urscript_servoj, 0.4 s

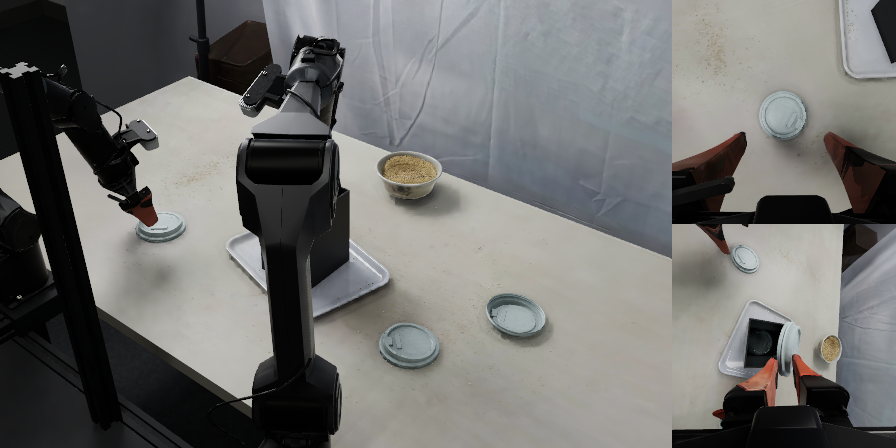R joints 33 94 -85 12 57 -72, 327 -32 244, 33 40 -85, 91 12 41, 20. L joints 1 73 -25 -19 31 38, 226 275 70, 34 -12 -93, -33 -94 0, 99. Camera -454 -725 834, 63 52 -57, 63 -78 -1
servoj([0.5815, 1.6352, -1.4893, 0.2053, 0.9932, -1.2558]) # right
rq_move(204) # right
servoj([0.0169, 1.2700, -0.4425, -0.3400, 0.5331, 0.6559]) # left
rq_move(3) # left

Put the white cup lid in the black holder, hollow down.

servoj([0.5889, 1.6807, -1.5268, 0.1852, 1.0311, -1.2656]) # right
rq_move(214) # right
rq_move(0) # left
